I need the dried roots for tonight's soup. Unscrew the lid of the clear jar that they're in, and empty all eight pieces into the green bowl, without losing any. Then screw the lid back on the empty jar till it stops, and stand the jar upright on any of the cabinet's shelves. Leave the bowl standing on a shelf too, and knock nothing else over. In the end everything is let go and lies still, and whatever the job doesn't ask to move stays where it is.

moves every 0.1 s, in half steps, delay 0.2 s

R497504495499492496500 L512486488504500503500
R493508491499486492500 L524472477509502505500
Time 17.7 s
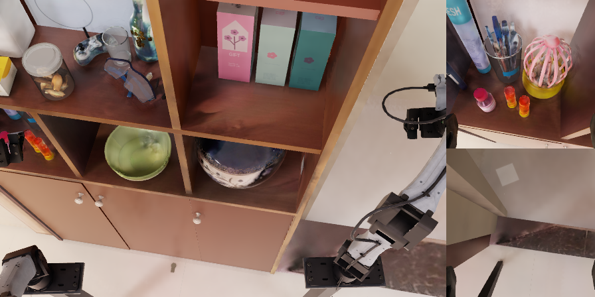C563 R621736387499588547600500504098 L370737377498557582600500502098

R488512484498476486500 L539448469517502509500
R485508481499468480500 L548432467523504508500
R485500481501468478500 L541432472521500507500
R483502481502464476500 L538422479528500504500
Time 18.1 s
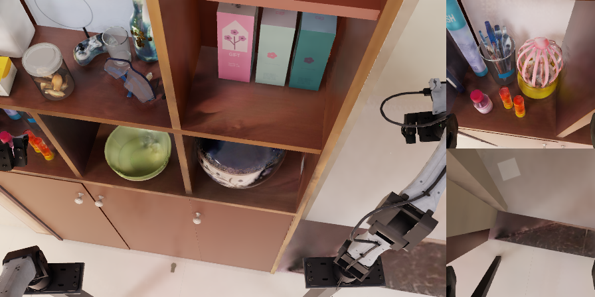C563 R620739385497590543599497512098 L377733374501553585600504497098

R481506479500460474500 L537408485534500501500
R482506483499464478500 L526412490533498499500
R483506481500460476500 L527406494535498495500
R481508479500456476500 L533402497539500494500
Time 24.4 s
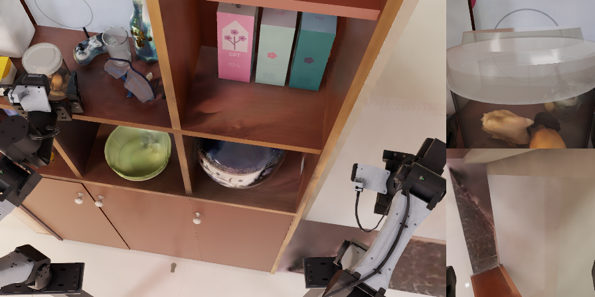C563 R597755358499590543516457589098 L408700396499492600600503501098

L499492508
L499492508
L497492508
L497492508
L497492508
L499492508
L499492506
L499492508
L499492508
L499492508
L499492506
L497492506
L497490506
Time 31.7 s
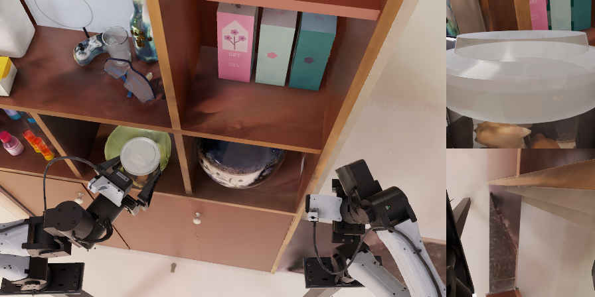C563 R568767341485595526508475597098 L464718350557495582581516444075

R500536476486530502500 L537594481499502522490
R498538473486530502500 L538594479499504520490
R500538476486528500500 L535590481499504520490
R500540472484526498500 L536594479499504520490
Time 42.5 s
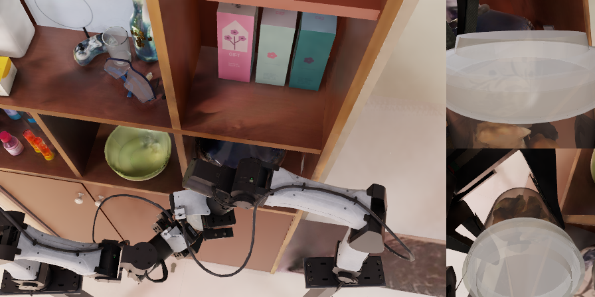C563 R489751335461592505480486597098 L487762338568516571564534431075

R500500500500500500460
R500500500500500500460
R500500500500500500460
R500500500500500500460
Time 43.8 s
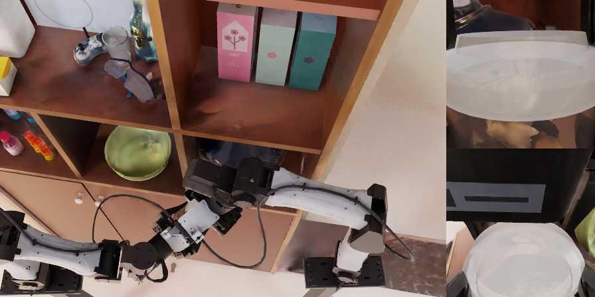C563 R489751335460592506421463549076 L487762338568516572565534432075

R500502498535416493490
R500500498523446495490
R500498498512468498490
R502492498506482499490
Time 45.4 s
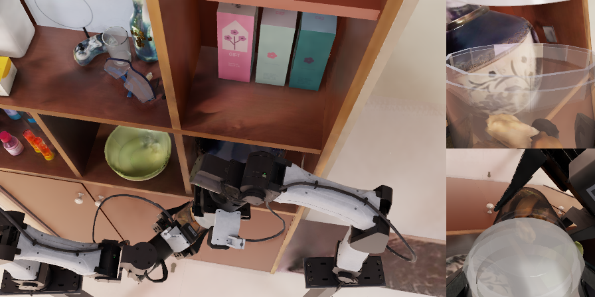C563 R494743333463593504407463495076 L487762338568516571564534431075

R493488507
R493488507
R493488507
R493488507
R493488507
R493488505
R495494505
R497500504
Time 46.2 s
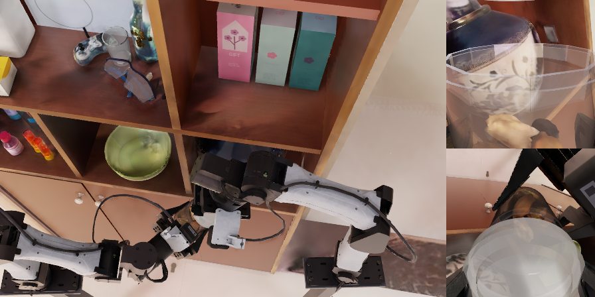C563 R494742333461592504408461494076 L487762338568516572564534431075

R497502504
hold
hold
hold
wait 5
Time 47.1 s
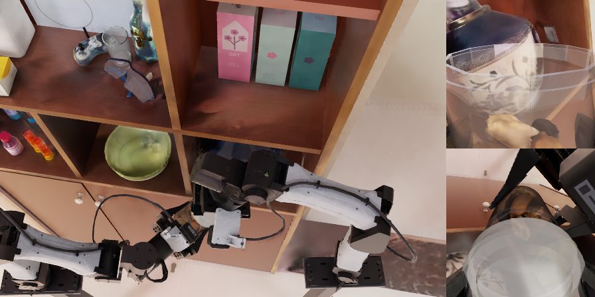C563 R494742333461592505408461493076 L487762338568516572564534431075

L480504509499494504490
L459508518501488508490
L435512531500482514490
L419522542499476520490
L418524544499474520490
L417522552497472518490
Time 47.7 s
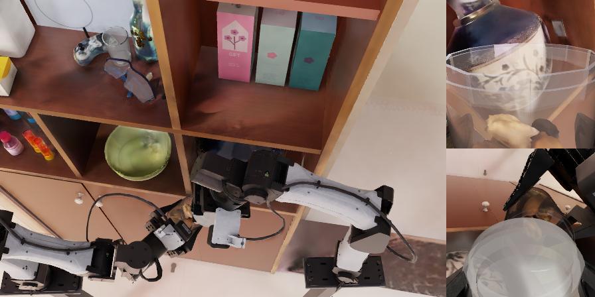C563 R494741334461592505408461493076 L480762339563520575565538435075

L417522556497470518490
L421520557497470518490
L422520559497470518490
L420520561497470520490
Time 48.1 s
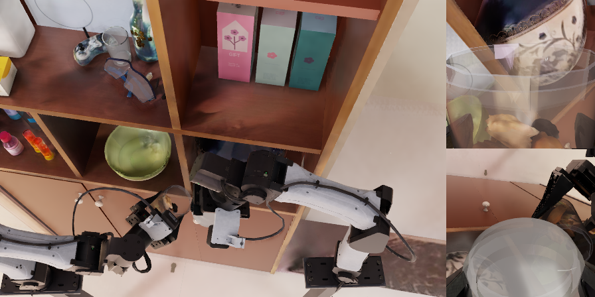C563 R494742334461592505408462493076 L467763347550526582569544443075

L424518559497472520490
L426512560495472519490
L428510560495472521490
L437500557495474517490
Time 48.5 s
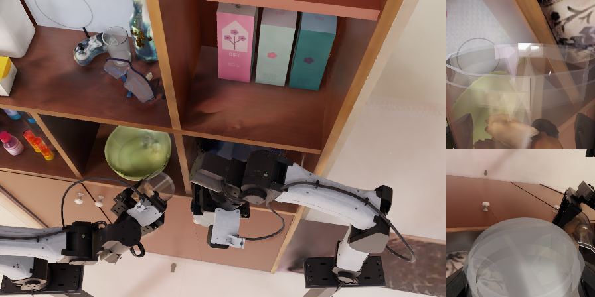C563 R494742334461592505408462493076 L455765356535534588571552452075

L443488558494474513490
L444480560492474515490
L453480554492478511490
L454484552490476513490
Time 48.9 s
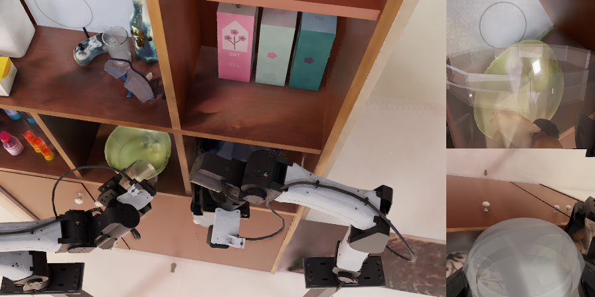C563 R494742334461592505408462493076 L443767365516541590570560460075

L446490552487474516490
L457492546490478513490
L461504545488480512490
L463514541483480516490
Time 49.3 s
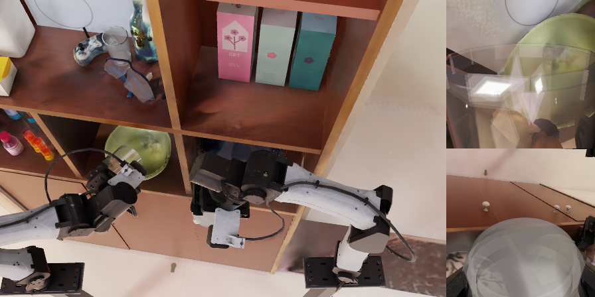C563 R494742334461592505408462493076 L433765372500546589570563467075

L463516541483480516490
L479510529489486508490
L484512526491488507490
L487514522491488509490
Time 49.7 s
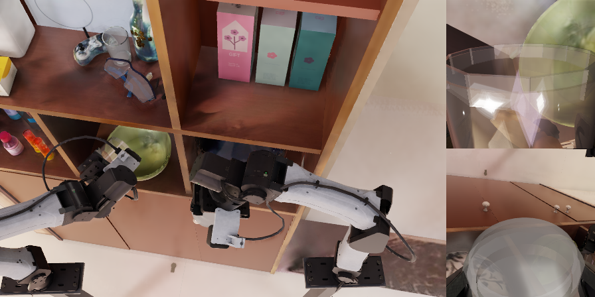C563 R494742334461592505408462493076 L426767377488553584568566469075

L484518524488488510490
L487516522491490509490
L487512520491490507490
L489512519493492507490
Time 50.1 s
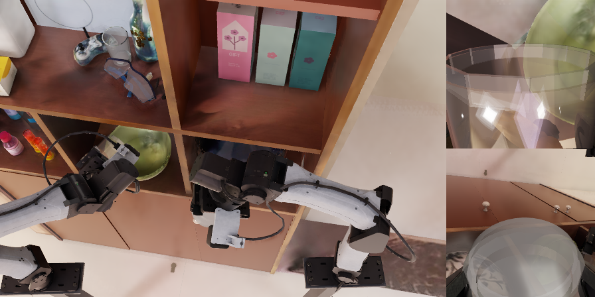C563 R494742334461592505408462493076 L424769379482556581567567469075

L489512519493492507490
L487514518493490507490
L491510517493492505490
L496508514495494503490
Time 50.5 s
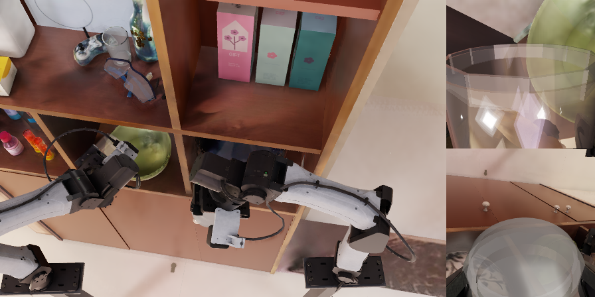C563 R494742334461592505408462493076 L422770381478558579567568469075

L498504512
L499504510
L499504510497496504490
L499504510497496504490
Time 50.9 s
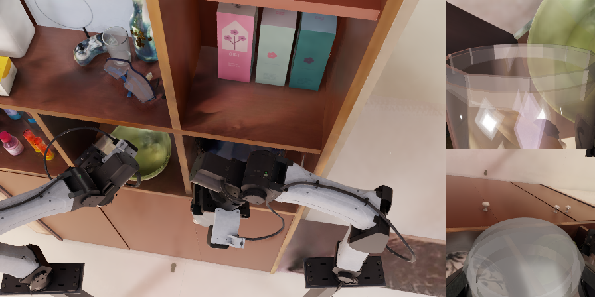C563 R494742334461592505408462493076 L422771381478558578567567469075

L499504510497496504490
L499504510497496504490
L499504510497496506490
L497502508
L497500506
L497498506
L497498506
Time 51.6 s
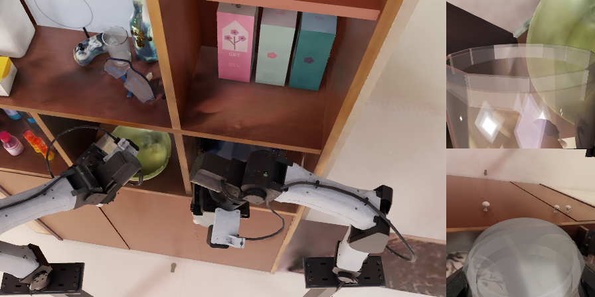C563 R494742334461592505408462493076 L422771382476559577566568469075

L497500506
L497500504
hold
hold
hold
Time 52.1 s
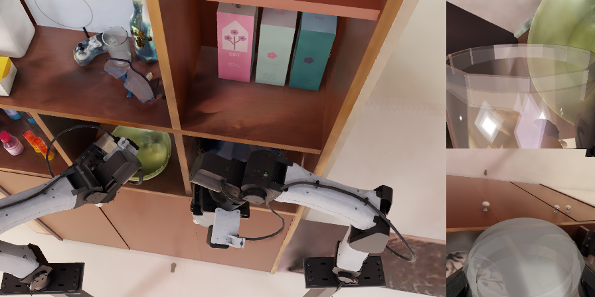C563 R494742334461592505408462493076 L422771382476559577566568469075

hold
hold
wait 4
L499500506499504506490
L500502510498510512490
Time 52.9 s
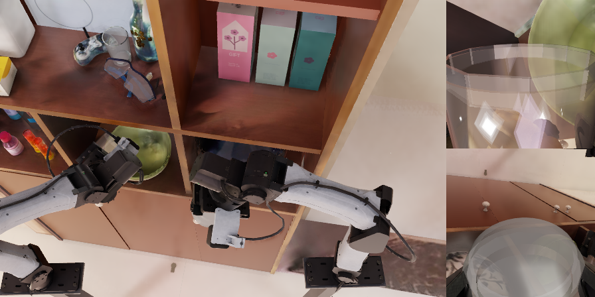C563 R494742334461592505408462493076 L422771382475559577566569469075

L501504518496518524490
L505506523495526536490
L505512523491530545490
L503514521490532551490
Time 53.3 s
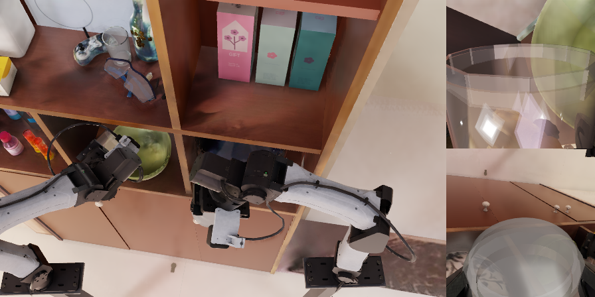C563 R494742334461592505408462493076 L422771385475557578560572467075

L503512519488534553490
L502510516488534553490
L504510515488534553490
L506508515490532553490
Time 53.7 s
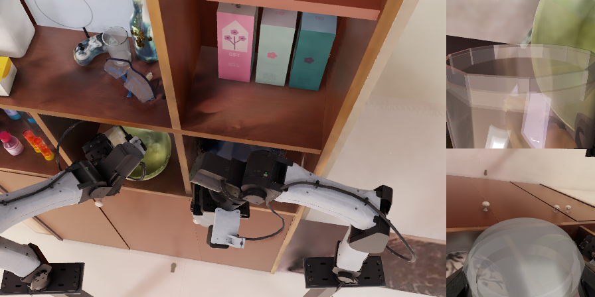C563 R494742334461592505408462493076 L423772389474554580538582457075

L506508513490532555490
L506508511490532555490
L506504511490530555490
L507504509488530555490
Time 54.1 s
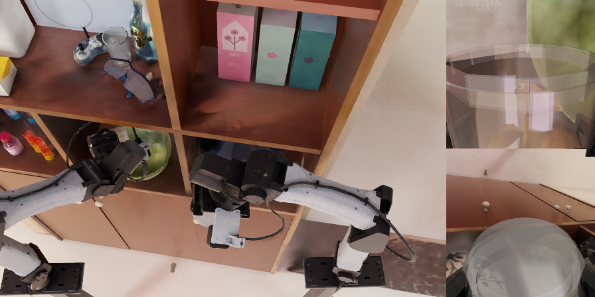C563 R494742334461592505408462493076 L425772392474551582511586450075

L511502510488530553490
L515496510490530551490
L517490509492530551490
L519488507492528551490
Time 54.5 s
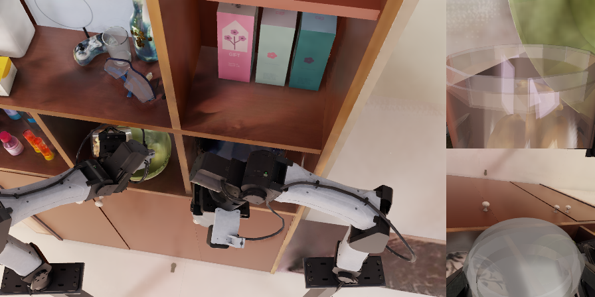C563 R494742334461592505408462493076 L425772394472549583483582446075

L522488503490528551490
L524486504490528551490
L526486500490530551490
L527488496492528553490
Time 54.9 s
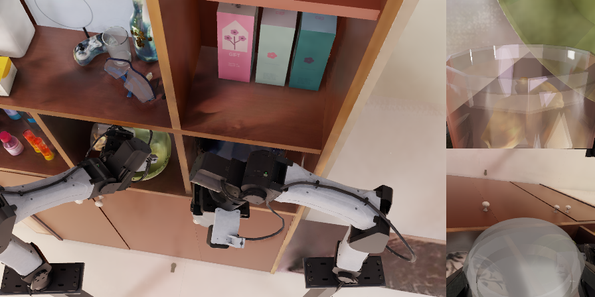C563 R494742334461592505408462493076 L427771395471545584458573446075

L527486494492528553490
L529484494490528551490
L529482494490526551490
L529484492490526553490
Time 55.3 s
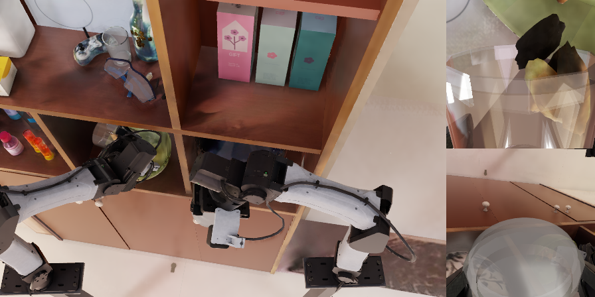C563 R494742334461592505408462493076 L429769395470542586436558450075

L528488486488526555490
L529488484487526557490
L531484484490524555490
L531482484490524555490
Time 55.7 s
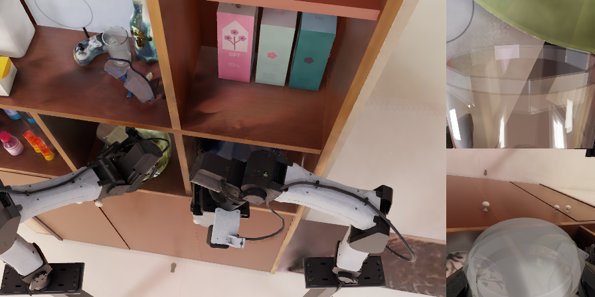C563 R494742334461592505408462493076 L433765394470538587419538456075

L522490487492518541490
L513496492494512525490
L509502493496508516490
L509506493495506509490
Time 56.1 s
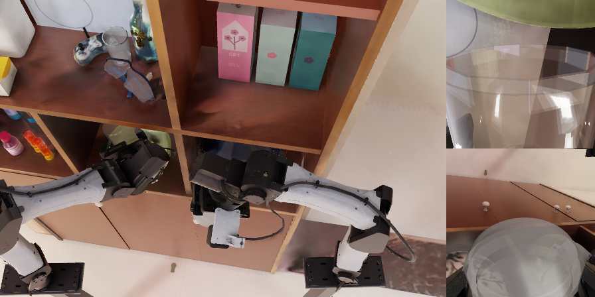C563 R494742334461592505408462493076 L436762393470535589410520461075

L509506493495506507490
L511506494497506506490
L511506494497506504490
L511506494497506504490
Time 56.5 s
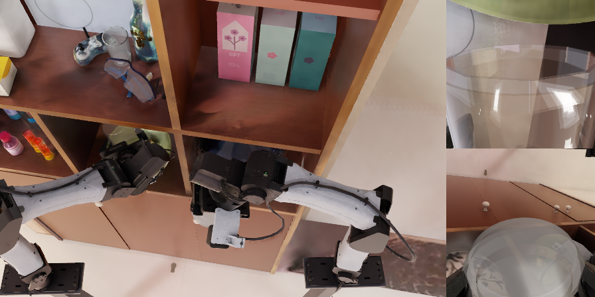C563 R494742334461592505408462493076 L435762393469535588409517461075

L511506494497506504490
L511506494497506504490
L511506494497506504490
L509506495497506504490
L507506497
L502506498
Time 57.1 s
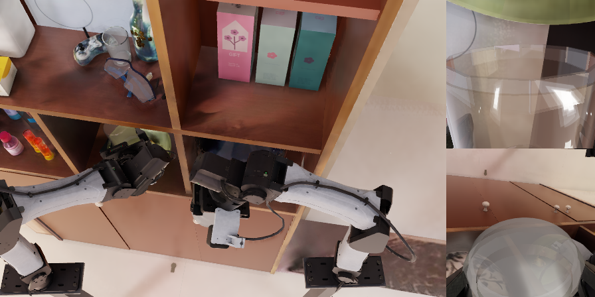C563 R494742334461592505408462493076 L436762393470535589409516463075

L502506498
L502506498
L502506498
L502506498
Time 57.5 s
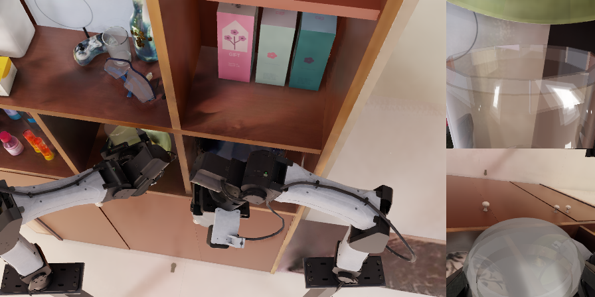C563 R494742334461592505408462493076 L437762393471535589408516464075

L502506498
L500506498
L500506498
L500506500
L498506500
L498506500
L498506500
L498506500509488469490
L498506500517476440490
L498506500531462402490
L498504500539452376490
L497510479527466389490
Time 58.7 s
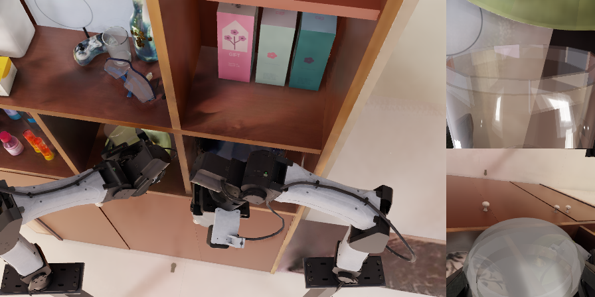C563 R494742334461592505408462493076 L437763393471535589417536458075

L496514461516482407490
L498518445505498424490
L503508442502504432490
L509506443502506436490
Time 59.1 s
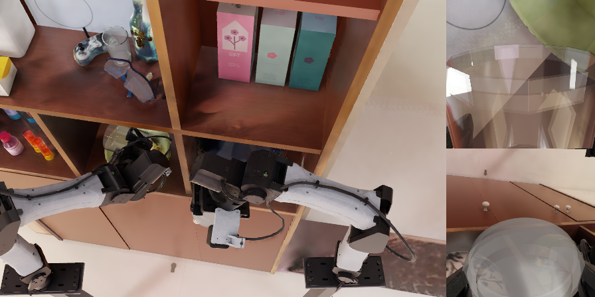C563 R494742334461592505408462493076 L437765387479539590451575456075

L513512443499508439490
L515514442497510443490
L517514442495510443490
L521512440495510443490
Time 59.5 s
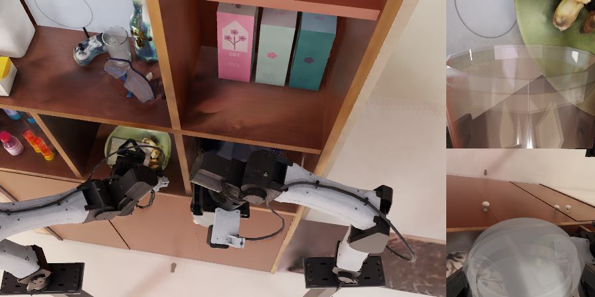C563 R494742334461592505408462493076 L440767379494542591469585459075

L523514443495510443490
L525514443492508444490
L523514443492508446490
L527510443490508446490
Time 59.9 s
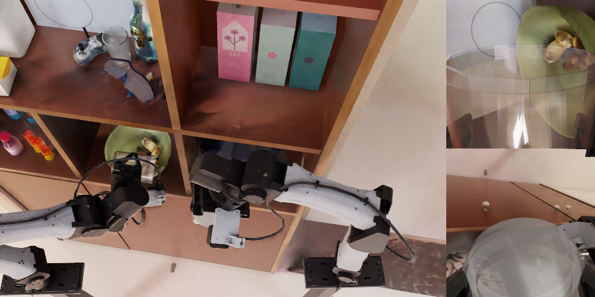C563 R494742334461592505408462493076 L445768370512542590489591459075

L526508445490508446490
L532506448488508446490
L532506450488508446490
L536504451486508447490
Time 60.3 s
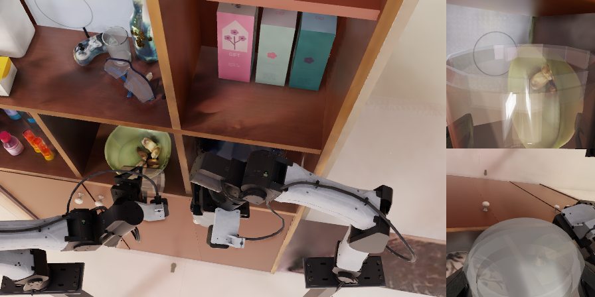C563 R494742334461592505408462493076 L452769361529539587510589456075

L537502453483508449490
L541498454483506449490
L545502454481506451490
L547508457481506455490
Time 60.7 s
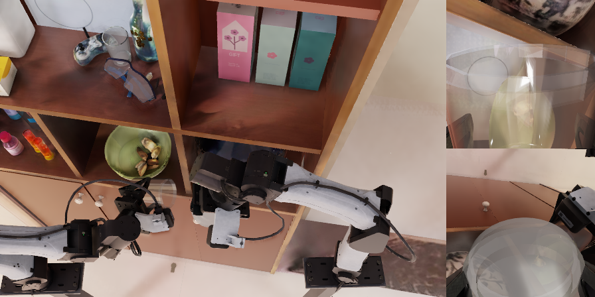C563 R494742334461592505408462493076 L460767354545532583532581451075

L549508459478506456490
L553504459478506456490
L557498460479508454490
L562490463477508452490
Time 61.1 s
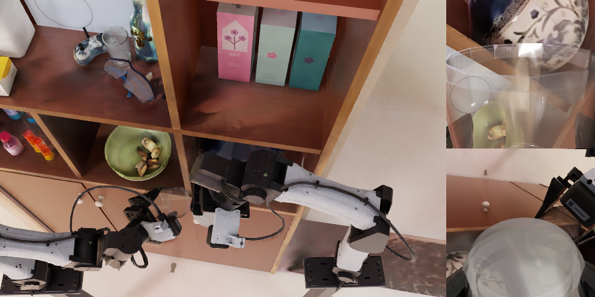C563 R494742334461592505408462493076 L470766346555526579548567444075

L566482463477508452490
L548482475481506467490
L548474479483504467490
L549470481483504465490
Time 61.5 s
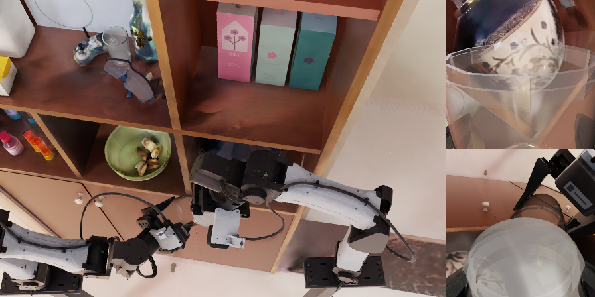C563 R494742334461592505408462493076 L479766341563521575558551437075

L552472479483504465490
L537480485487504476490
R496506499 L522482491491504482490
R494514501 L513484494494504489490
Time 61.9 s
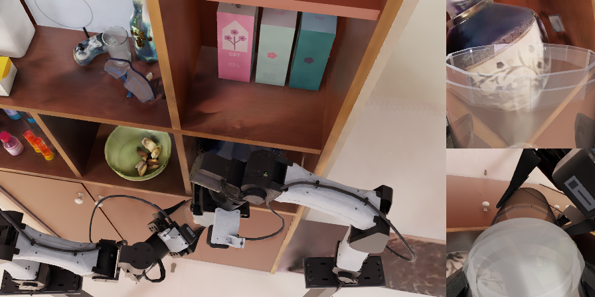C563 R493742334461592505408461493076 L485764338566516573564539433075

R492520501 L511484496495502491490
R498530500 L511484496495502491490
R500532500 L511484496495502491490
R502528498 L511484496495502491490
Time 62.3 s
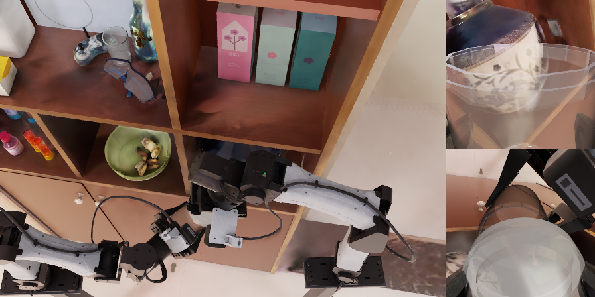C563 R491743334459591505409459493076 L485764338566516573564538433075

R502524498 L511486496495502493490
R500524498 L511486496497504493490
R502522500 L510486498497504493490
R504518499 L510488498497502493490
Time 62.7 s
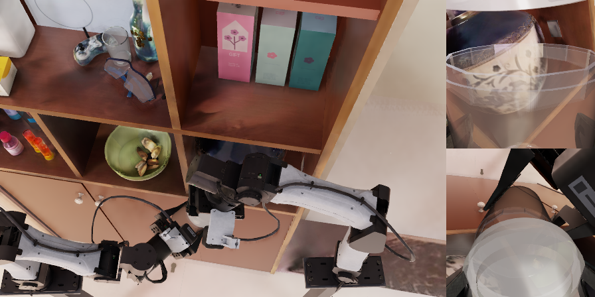C563 R490745334459591505409460493076 L486763338567516573565537433075

R506516499 L509488497497502493490
R506514499 L509488497497502493490
R506514499 L509486497497502493490
R506512499 L509486497497502493490
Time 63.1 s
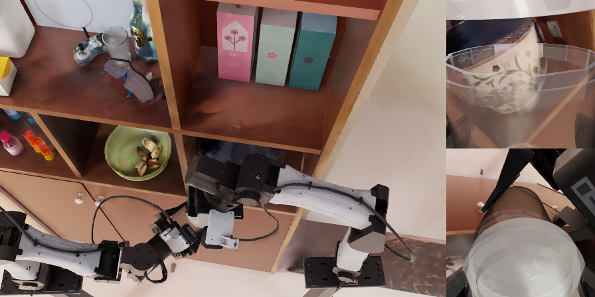C563 R490746334460591505409460493076 L486763338567516573564537433075

R506512499 L509486497497502493490
R506512499 L510486498497504493490
R506508499 L509486497497504493490
R504504499 L509488497497502493490
L506488499497502493490
